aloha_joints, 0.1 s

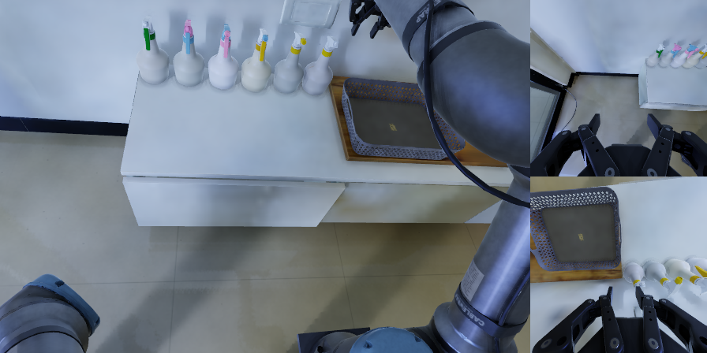R joints -89 -120 -65 -74 87 185, 753 -441 257, 17 -3 -99, 8 100 -1, 47. L joints -45 -53 -111 -85 72 40, 372 371 418, 48 2 -88, 3 -100 -1, 88. Camera 10 -20 734, 52 -20 -83, -10 -98 17
[-0.780, -0.927, -1.931, -1.478, 1.259, 0.699, 1.00, -1.562, -2.099, -1.136, -1.287, 1.526, 3.229, 0.54]

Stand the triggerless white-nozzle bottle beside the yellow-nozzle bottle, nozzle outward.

[-0.780, -0.927, -1.931, -1.478, 1.259, 0.699, 1.00, -1.659, -1.878, -1.367, -1.249, 1.499, 3.233, 0.55]
